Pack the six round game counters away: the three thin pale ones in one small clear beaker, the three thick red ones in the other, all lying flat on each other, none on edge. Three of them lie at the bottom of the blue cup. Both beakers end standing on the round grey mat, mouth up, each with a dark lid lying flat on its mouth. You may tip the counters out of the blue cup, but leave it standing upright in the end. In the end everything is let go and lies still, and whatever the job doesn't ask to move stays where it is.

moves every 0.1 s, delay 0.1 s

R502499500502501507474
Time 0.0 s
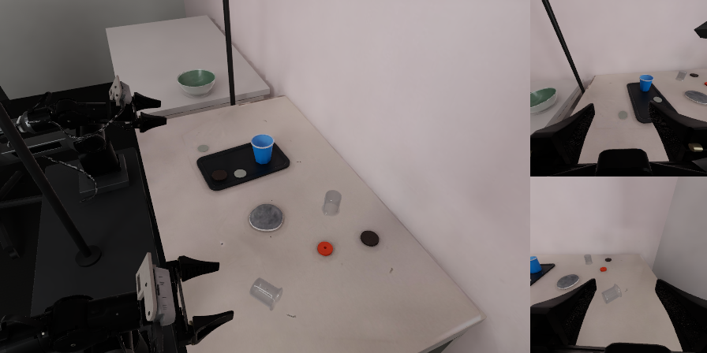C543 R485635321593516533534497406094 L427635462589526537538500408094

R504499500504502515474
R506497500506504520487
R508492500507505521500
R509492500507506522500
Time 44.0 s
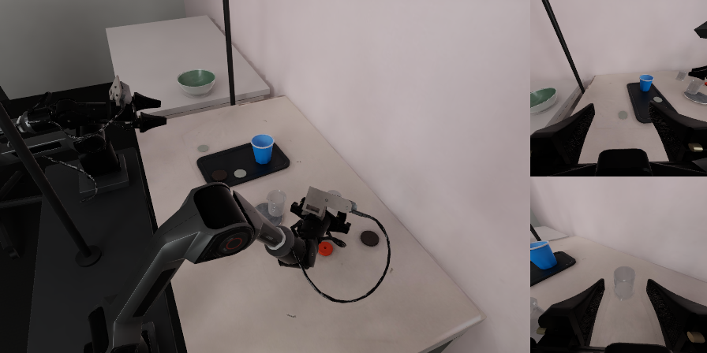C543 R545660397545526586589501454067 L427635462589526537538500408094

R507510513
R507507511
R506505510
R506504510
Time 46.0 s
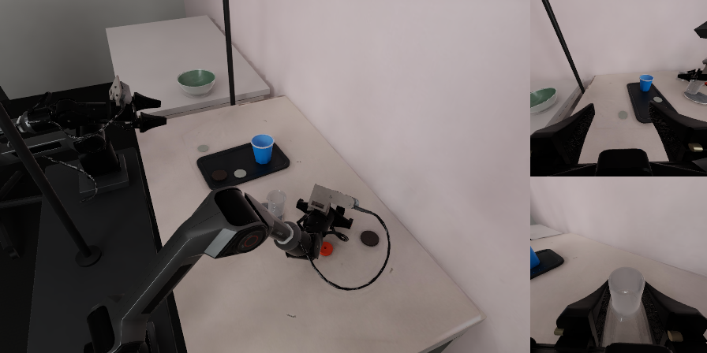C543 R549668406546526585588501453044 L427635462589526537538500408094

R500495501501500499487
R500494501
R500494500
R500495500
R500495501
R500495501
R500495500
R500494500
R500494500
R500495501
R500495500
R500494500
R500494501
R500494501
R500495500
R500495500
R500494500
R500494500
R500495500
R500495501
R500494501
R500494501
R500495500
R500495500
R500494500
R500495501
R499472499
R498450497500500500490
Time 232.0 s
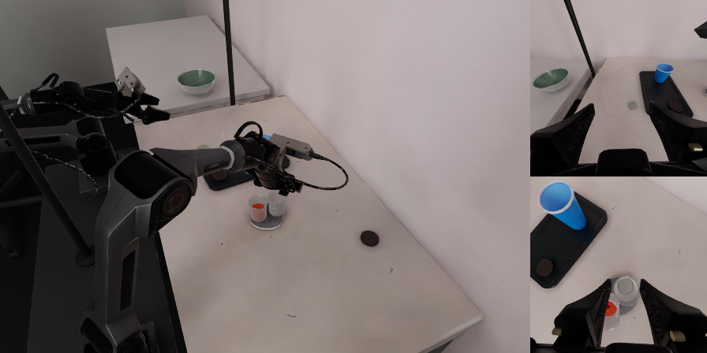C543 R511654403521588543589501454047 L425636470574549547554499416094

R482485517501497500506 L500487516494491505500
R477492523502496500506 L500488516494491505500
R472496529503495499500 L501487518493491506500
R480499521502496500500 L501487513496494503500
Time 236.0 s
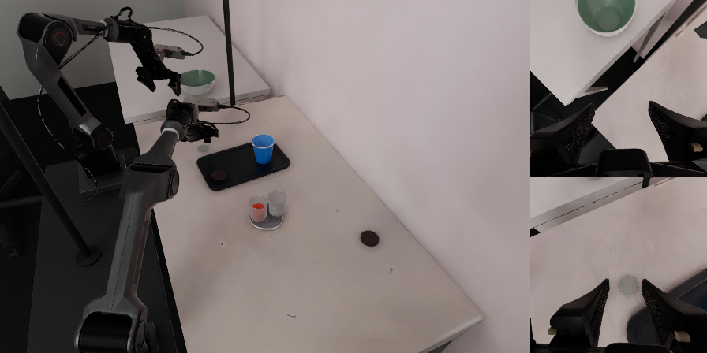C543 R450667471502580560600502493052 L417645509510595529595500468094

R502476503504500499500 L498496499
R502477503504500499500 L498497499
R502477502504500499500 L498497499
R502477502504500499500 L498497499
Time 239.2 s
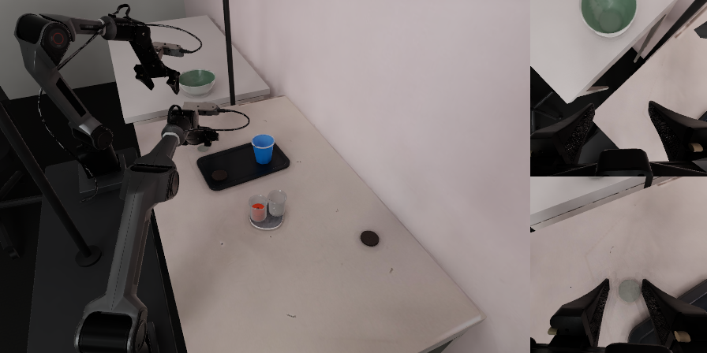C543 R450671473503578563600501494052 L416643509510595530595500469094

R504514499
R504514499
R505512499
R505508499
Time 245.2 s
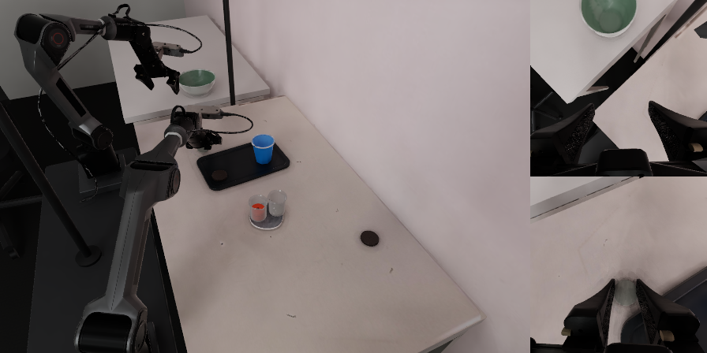C543 R453670469503580560600502493035 L416643509510595530595500469094

R527444493508502500490
R534459488506503500490
R537466485505503500490
R541466485507503500490
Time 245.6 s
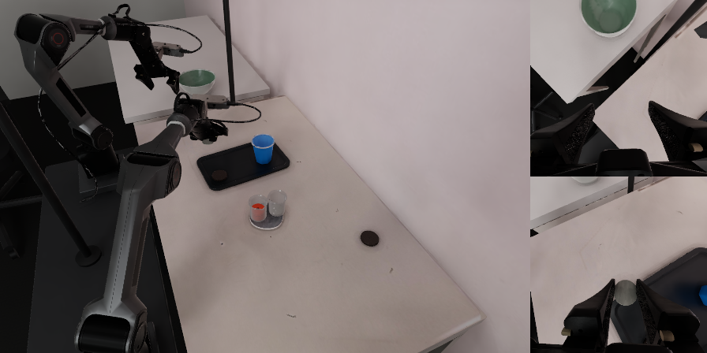C543 R460660463504581559600502490035 L416643509510595530595500469094

R541465484508504500490
R540465483508504499490
R528467492509503499490
R527469490509503499490
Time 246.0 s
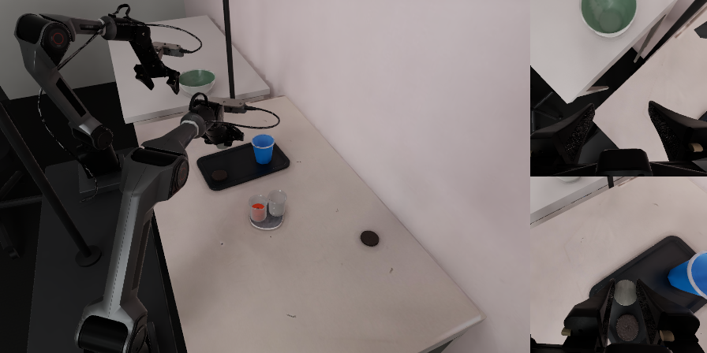C543 R472658455506582557599503486035 L416643509510595530595500469094

R529470486509503499490
R534471481508504499490
R537471478508505498490
R538471476508506498490
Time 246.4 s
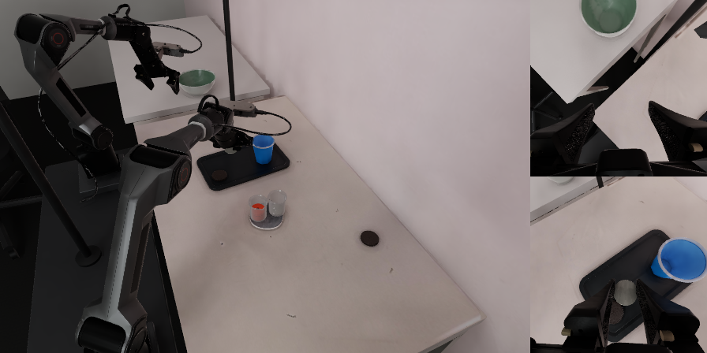C543 R480656447507581558598504483035 L416643509510595530595500469094

R536472475508506498490
R525474486508504498490
R524476485508504498490
R524478480508505498490
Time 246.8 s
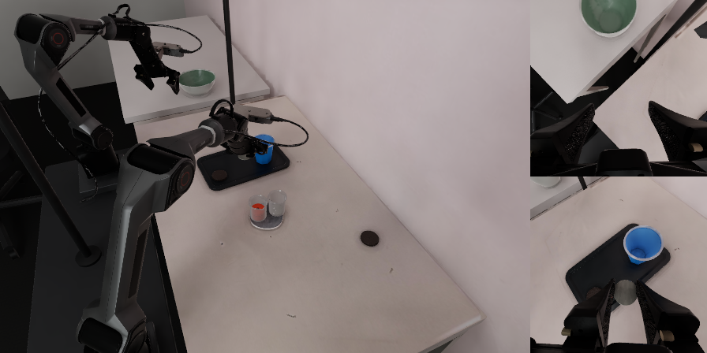C543 R489653438510581558597504477035 L416643509510595530595500469094

R528479474507506497490
R524479484507505497490
R523481482507505497490
R523482476506506497490
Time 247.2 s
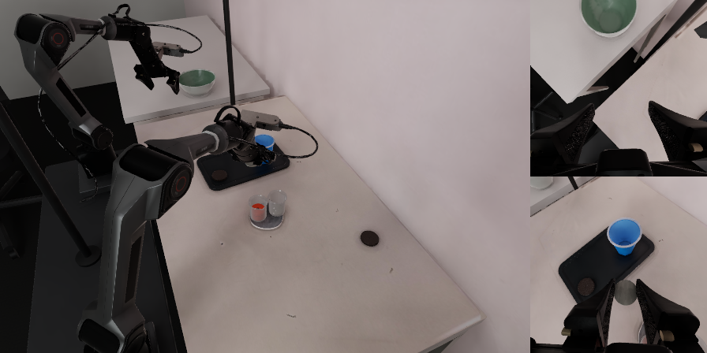C543 R495652428513580558596504473035 L416643509510595530595500469094

R524484470506506498490
R520484481506505498490
R520485480506506497490
R520487475505507497490
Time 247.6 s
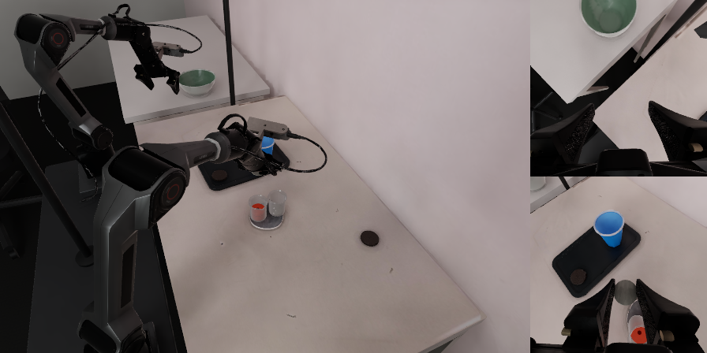C543 R500651418516580558595504468035 L416643509510595530595500469094

R521489468505507497490
R518489479505506497490
R517491478505506497490
R516493477504506497490
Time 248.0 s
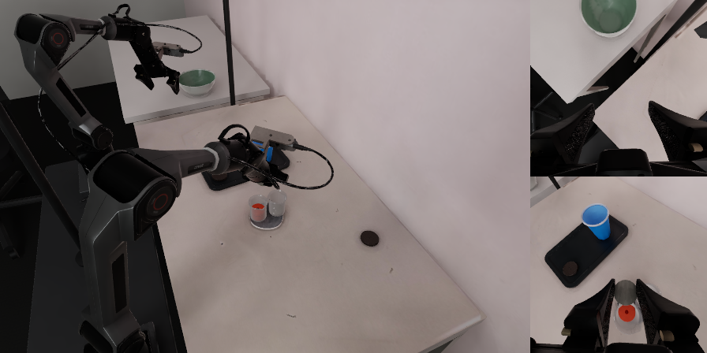C543 R503650407520579557593503462035 L416643509510595530595500469094

R514494476504506497490
R515494479504506497490
R513493487504505497490
R512497492504504497490
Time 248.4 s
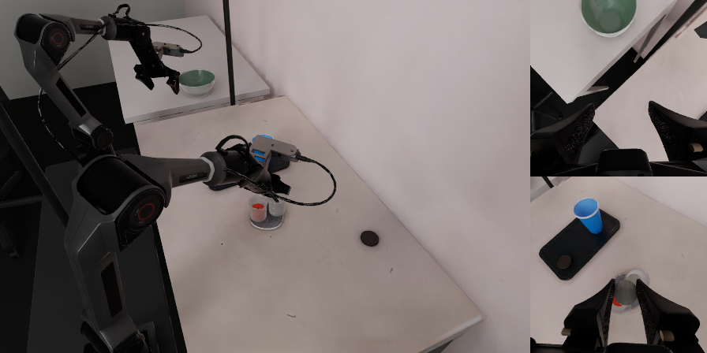C543 R505650399523579557591503458035 L416643509510595530595500469094

R511500495503503497490
R510502496503503498490
R510501497503503498490
R510500497503503498490
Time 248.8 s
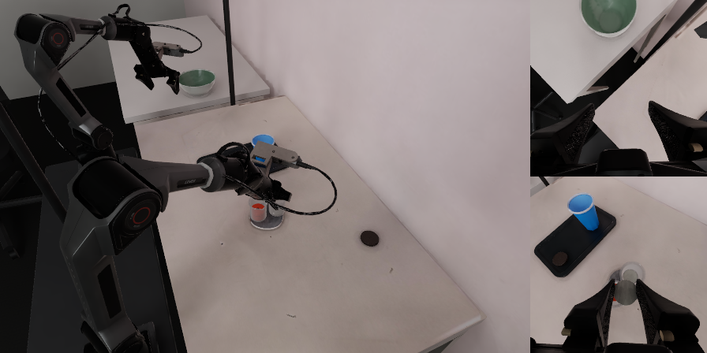C543 R505652396524579556590503457035 L416643509510595530595500469094

R510500498503503498490
R510501497503503498490
R510500498503503498490
R509498500503503497490
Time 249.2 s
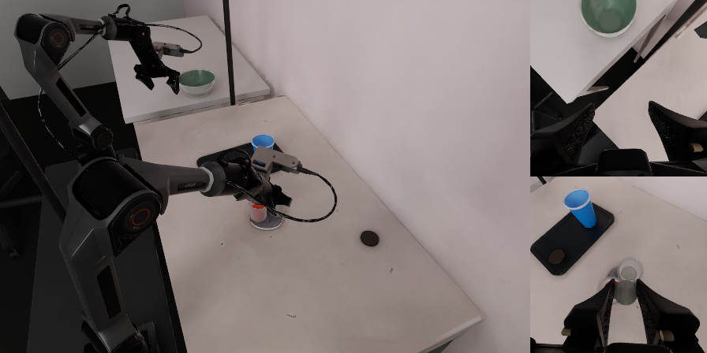C543 R505654394525579556590503456035 L416643509510595530595500469094

R509496502503503498490
R509495503503502498490
R508495503503502498490
R508495503503502498490
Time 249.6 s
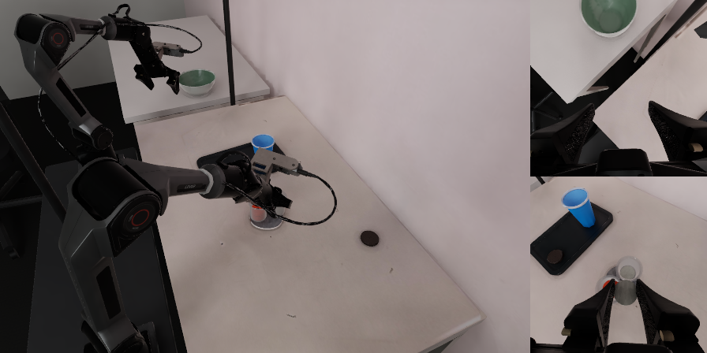C543 R506654394525579556590502456035 L416643509510595530595500469094

R508496502502502498490
R509496502502502498490
R508496502502502498490
R508496503502502498490
R508495503502502498490
R508495503502502498490
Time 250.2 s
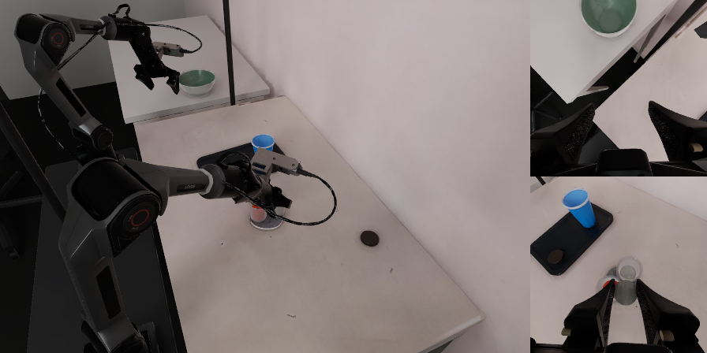C543 R506654394526578557590503456035 L416643509510595530595500469094

R509496503502502498490
R509495503502502498490
R508495503503502498490
R508495503503502498490
R508495503502502498490
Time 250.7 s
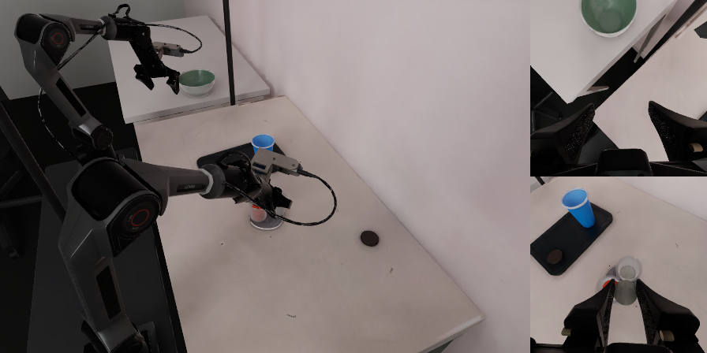C543 R506654394526578556590502456035 L416643509510595530595500469094

R508496503502502498490
R508495503502502498490
R508495503502502498490
R508496503502501498490
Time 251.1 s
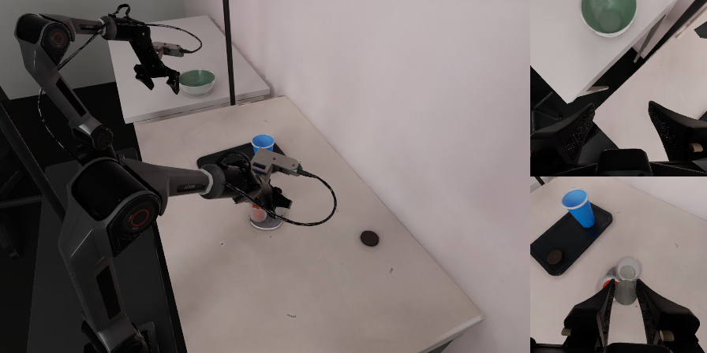C543 R506654394526578556589503455035 L416643509510595530595500469094

R509495503502501498490
R508495503502501498490
R508495503502502498490
R508495503502502498490
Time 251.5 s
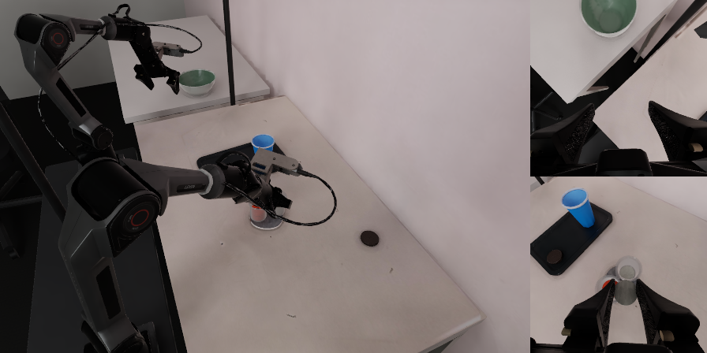C543 R506654394526578556590502456035 L416643509510595530595500469094

R508495503503502498490
R510495509502501499490
R512496514
R515496518502501498490
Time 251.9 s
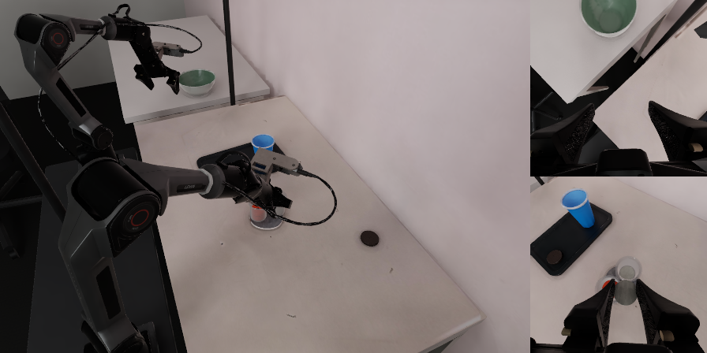C543 R506654394526578557589502455035 L416643509510595530595500469094

R515498517502502499490
R513499516
R512498515
R509498512
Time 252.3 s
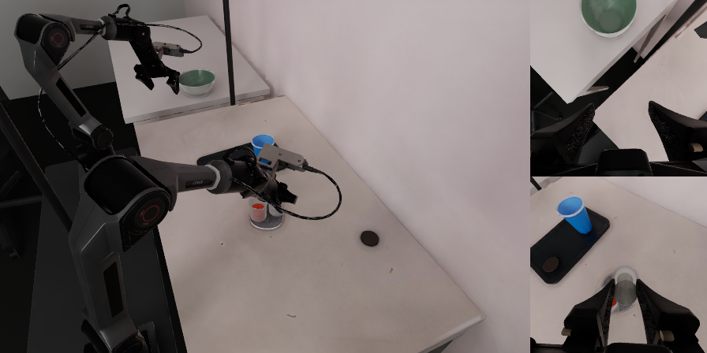C543 R510654397527578557589502454035 L416643509510595530595500469094

R508498511502500498490
R508499512502500498490
R509500514502500498490
R510499514503501498490
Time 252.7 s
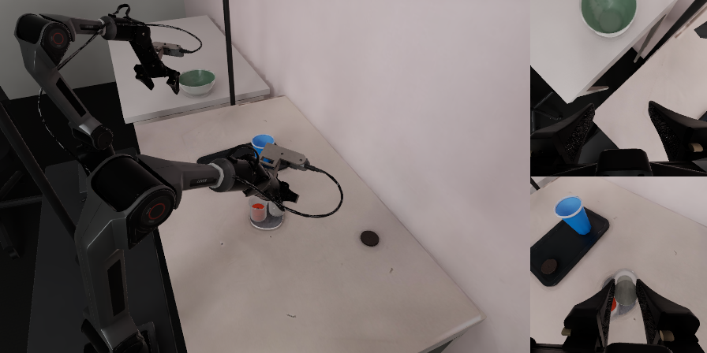C543 R510655399527578556589503454035 L416643509510595530595500469094

R509497511503501498490
R508495509503501498490
R508494509503501497490
R508494509503501497490
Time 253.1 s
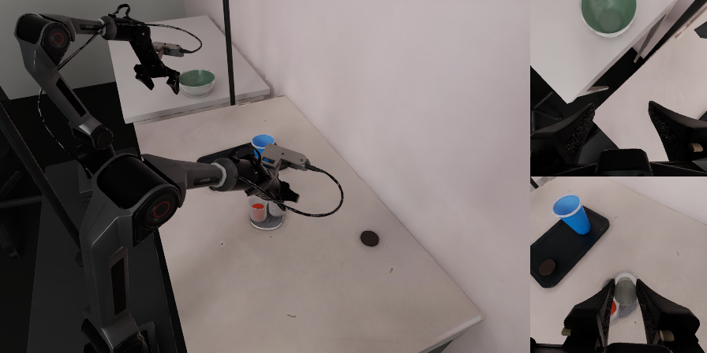C543 R511656400526578556589503454035 L416643509510595530595500469094

R508494509503501497490
R508494508503501498490
R508495508503501498490
R508495508503501497490
R508495508503501498490
R508495508503501498490
R508495507502501498490
R508495507503501497490
R508495507503501498490
R508495507503501498490
R508495507502501498490
R508495507502501498490
R508495507503501498490
R507495507503501498490
R507496507502501498490
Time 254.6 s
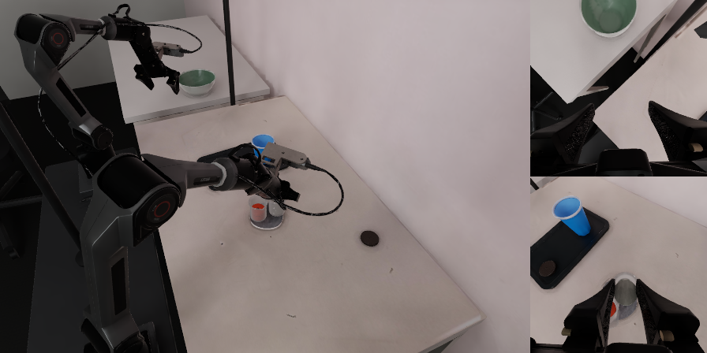C543 R511656400527578556589502455035 L416643509510595530595500469094

R507496507502501498490
R507496507503501498490
R507496507503501498490
R507496507503501498490
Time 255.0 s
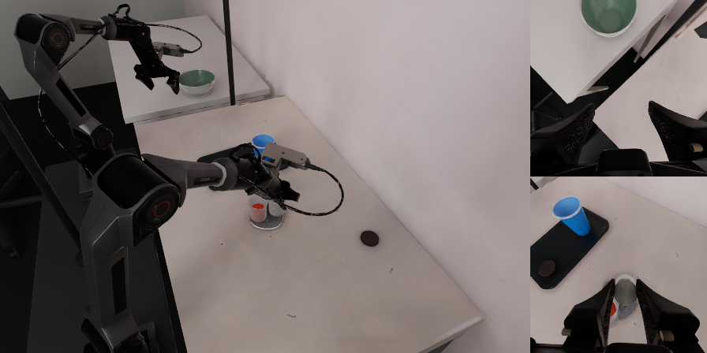C543 R511656400527578556589502454035 L416643509510595530595500469094

R507495507503501498490
R507496507502501498490
R508498509503501498490
R508500511504501497490
R509500512504501497490
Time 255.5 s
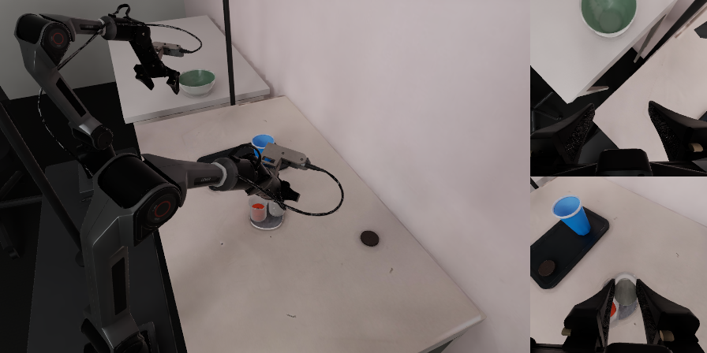C543 R511656401527578556589502455035 L416643509510595530595500469094

R508498510503501497490
R507497508503501497490
R507495508503501497490
R507495508503502498490
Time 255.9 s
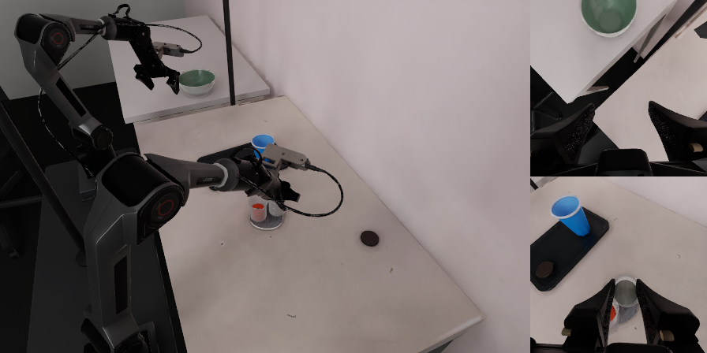C543 R512657402528577557589502455035 L416643509510595530595500469094

R507496507503501498490
R507496507503501498490
R507496506502501498490
R507496506502501498490
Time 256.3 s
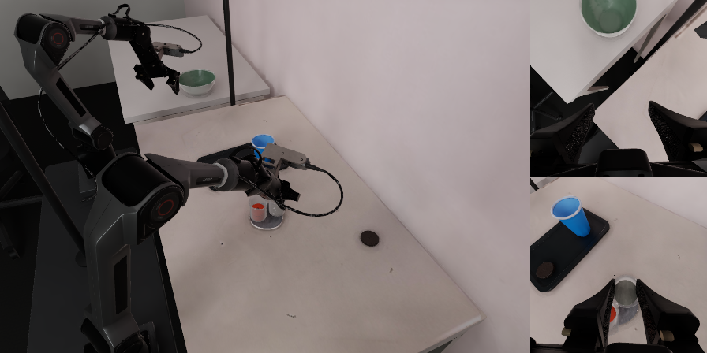C543 R511657402527577557589502455035 L416643509510595530595500469094

R507496506502502498490
R507496506502501498490
R507496507503501498490
R507496507503501498490
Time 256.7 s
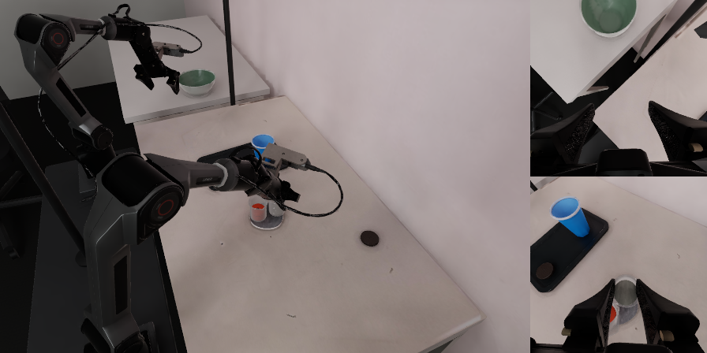C543 R511657402528577557589502454035 L416643509510595530595500469094

R507496507502501497490
R507496506502501498490
R507496507503501498490
R507496507503501498490
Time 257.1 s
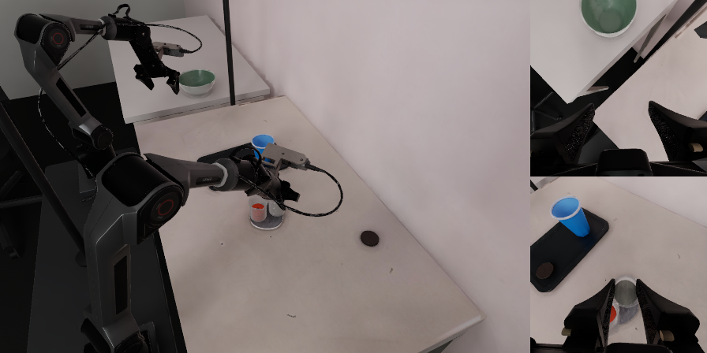C543 R511657402528577557589502454035 L416643509510595530595500469094

R507496506502501497490
R507496506502501498490
R507496506503501498490
R507496506503501498490
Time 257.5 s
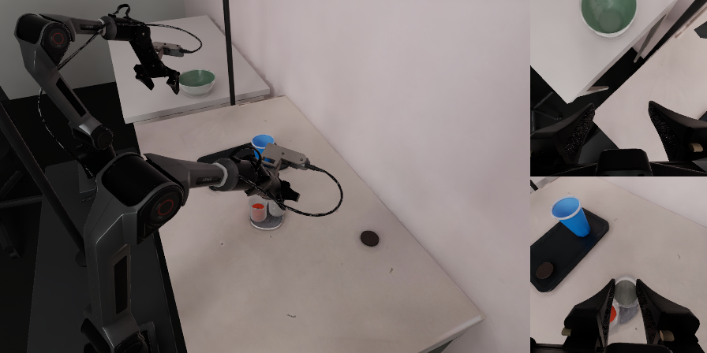C543 R511657402528577557589502454035 L416643509510595530595500469094

R507496506502501498490
R508496506502501498490
R508496506502501498490
R507496506502501498490
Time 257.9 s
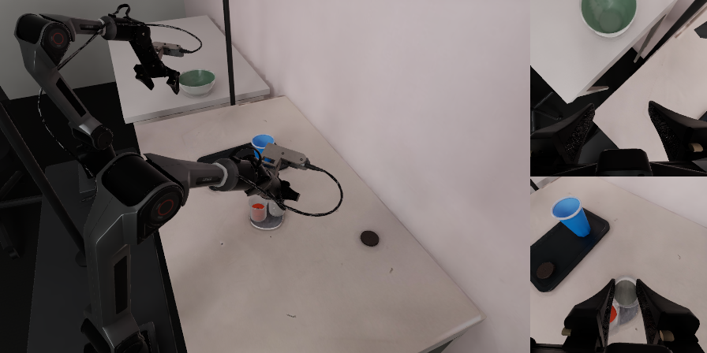C543 R511657402527577557589502454035 L416643509510595530595500469094

R508496506503501498490
R508496506503501498490
R509496506502501498490
R509496506502502498490
R509496506503502498490
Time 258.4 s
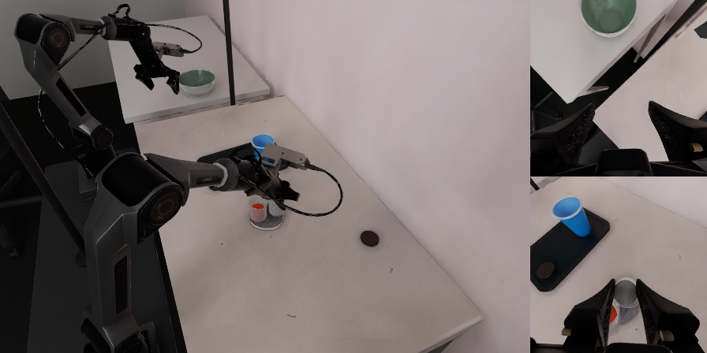C543 R511657402527577557589502455035 L416643509510595530595500469094

R509495506503502498490
R509495506503501497490
R509495506503501497490
R509495506502501497490
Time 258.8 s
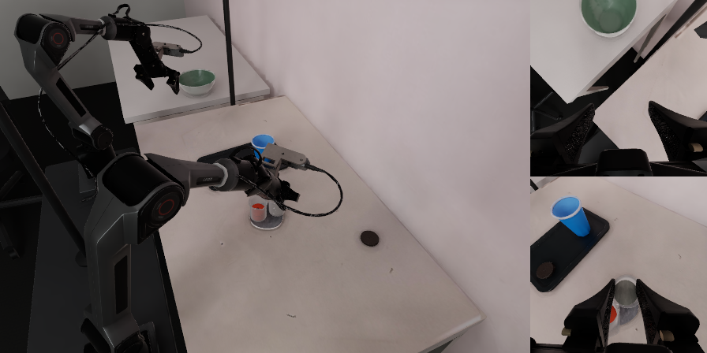C543 R511657402527577557589502455035 L416643509510595530595500469094

R508496506502502498490
R508496506503502498490
R508495506503502498490
R508495506503501498490
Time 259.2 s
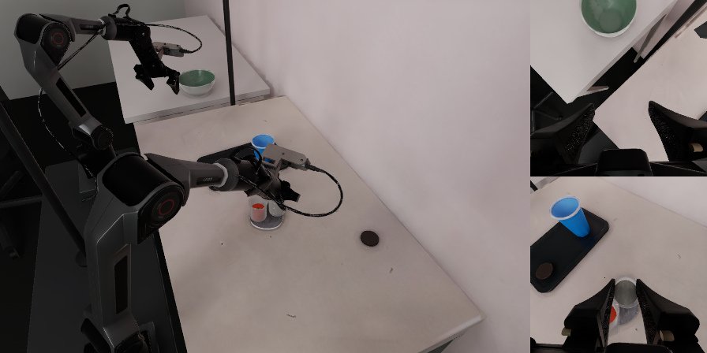C543 R511657402528577557589502454035 L416643509510595530595500469094

R508495506502501498490
R508495506502501498490
R508495506503501498490
R508495506503501498490
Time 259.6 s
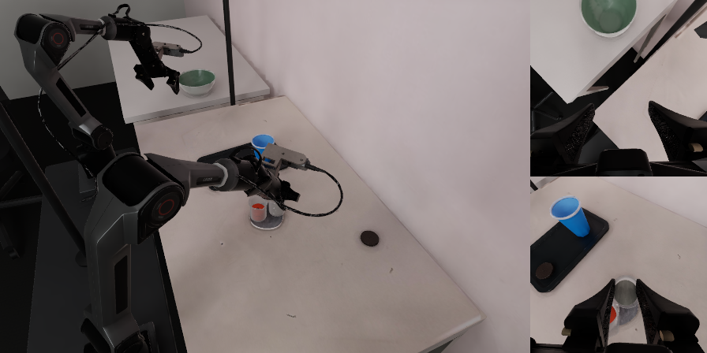C543 R511657402528577557589502454035 L416643509510595530595500469094

R508496506502501498490
R508496506502501498490
R508495506502502498490
R508495506503501498490
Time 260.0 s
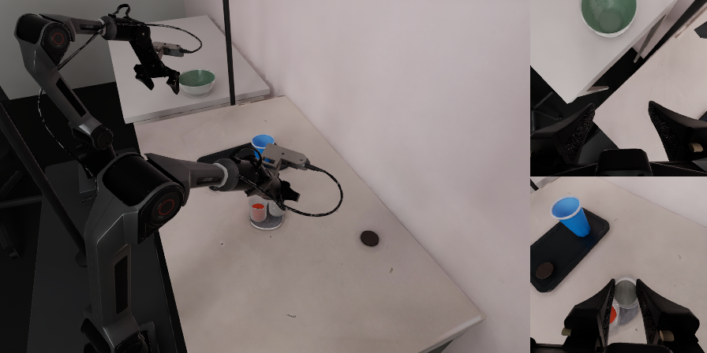C543 R511657402528577557589502454035 L416643509510595530595500469094

R508495506503501498490
R508495506502500497490
R508495506502501498490
R508495506502502498490
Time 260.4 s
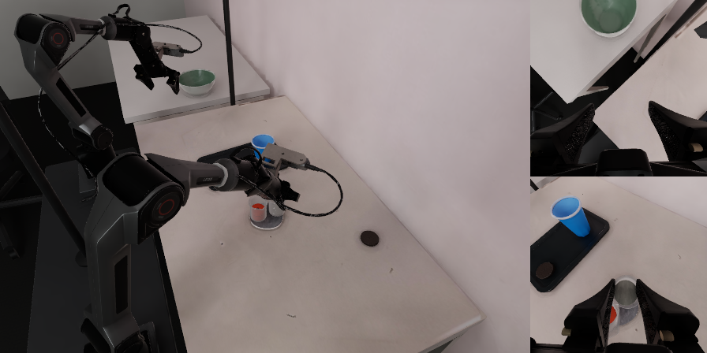C543 R511657402527577557589502454035 L416643509510595530595500469094

R508495506503502498490
R508495506503501498490
R508495507503501497490
R508495506502501497490
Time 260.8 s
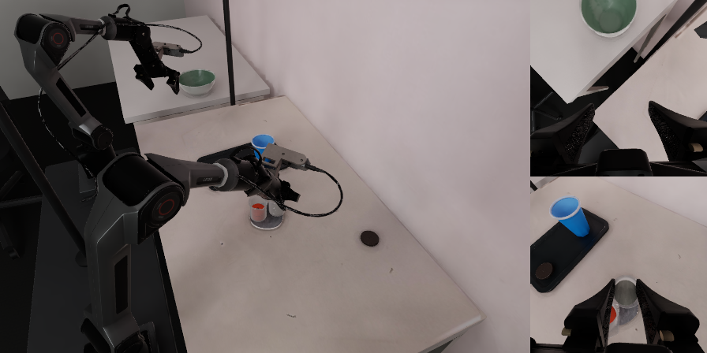C543 R511657402528577557589502454035 L416643509510595530595500469094

R508495506502501498490
R508495506503501498490
R508495506503501498490
R508495506502501498490
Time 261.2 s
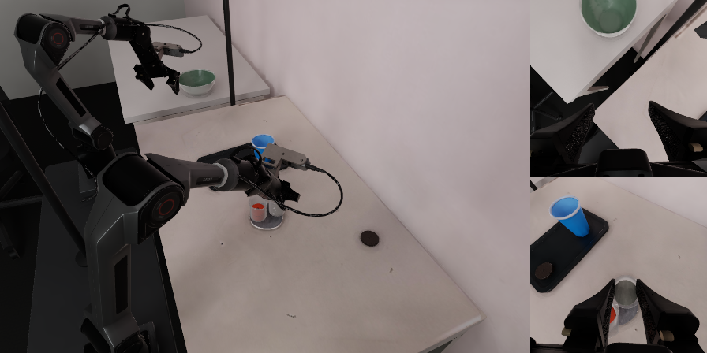C543 R511657402528577557589502454035 L416643509510595530595500469094

R508495505502501498490
R508495505502501498490
R508495506502501498490
R508495506503501498490
